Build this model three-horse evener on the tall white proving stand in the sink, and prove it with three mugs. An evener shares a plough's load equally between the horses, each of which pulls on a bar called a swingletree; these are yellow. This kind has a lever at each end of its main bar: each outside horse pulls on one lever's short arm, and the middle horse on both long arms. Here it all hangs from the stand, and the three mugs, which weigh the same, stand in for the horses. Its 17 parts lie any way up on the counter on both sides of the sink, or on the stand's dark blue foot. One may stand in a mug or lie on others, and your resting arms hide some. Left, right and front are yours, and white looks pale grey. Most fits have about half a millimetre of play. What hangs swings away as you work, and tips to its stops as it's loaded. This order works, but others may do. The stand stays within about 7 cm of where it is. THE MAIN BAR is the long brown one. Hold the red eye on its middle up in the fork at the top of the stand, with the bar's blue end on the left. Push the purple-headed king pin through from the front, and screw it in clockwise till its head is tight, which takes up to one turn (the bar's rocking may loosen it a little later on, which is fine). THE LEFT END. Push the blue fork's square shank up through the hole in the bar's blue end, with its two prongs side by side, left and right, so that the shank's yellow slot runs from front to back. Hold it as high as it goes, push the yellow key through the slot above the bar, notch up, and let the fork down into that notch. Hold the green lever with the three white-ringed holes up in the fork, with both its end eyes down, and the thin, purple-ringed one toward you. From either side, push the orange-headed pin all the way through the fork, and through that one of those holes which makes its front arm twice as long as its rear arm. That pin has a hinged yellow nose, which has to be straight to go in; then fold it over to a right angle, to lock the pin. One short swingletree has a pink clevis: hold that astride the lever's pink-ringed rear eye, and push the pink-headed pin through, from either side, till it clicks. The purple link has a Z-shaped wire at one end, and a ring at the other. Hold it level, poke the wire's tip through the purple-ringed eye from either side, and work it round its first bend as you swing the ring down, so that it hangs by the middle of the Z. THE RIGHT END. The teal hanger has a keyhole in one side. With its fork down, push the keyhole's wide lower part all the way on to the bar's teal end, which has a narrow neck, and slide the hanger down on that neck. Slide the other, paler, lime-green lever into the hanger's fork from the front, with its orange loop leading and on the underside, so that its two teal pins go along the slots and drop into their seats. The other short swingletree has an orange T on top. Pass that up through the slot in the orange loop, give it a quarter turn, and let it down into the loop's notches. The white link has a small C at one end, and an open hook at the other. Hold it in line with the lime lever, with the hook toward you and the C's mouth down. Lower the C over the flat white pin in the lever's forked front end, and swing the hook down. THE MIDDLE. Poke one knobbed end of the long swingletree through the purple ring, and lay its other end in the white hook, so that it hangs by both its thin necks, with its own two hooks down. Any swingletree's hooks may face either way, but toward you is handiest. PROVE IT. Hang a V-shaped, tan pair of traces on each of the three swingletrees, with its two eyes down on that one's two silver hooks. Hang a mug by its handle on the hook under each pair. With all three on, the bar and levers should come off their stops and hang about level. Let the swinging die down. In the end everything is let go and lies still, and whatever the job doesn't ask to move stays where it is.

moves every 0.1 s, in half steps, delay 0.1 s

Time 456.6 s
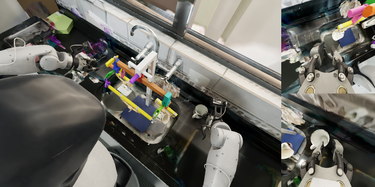C564 R595709324507571571598508483027e551673208 L436688384570567525545487412019e336611321

L494498509502504516500
L497494512505504516500
L497496512505504516500
L499498508503502510500
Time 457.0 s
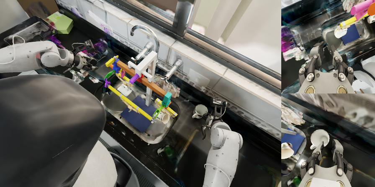C564 R595708324507571571598508483027e551673208 L434688385562574525543493410019e337613323

L502496503
hold
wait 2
R501516514
R504532529501498504500
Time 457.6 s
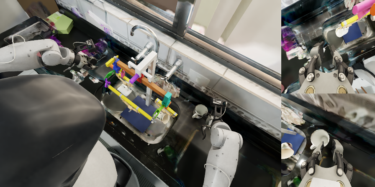C564 R595709325507571571598508483027e551673209 L434687386560576525543495410019e337614324

R501534532
R503524525
R500512517
R497508510
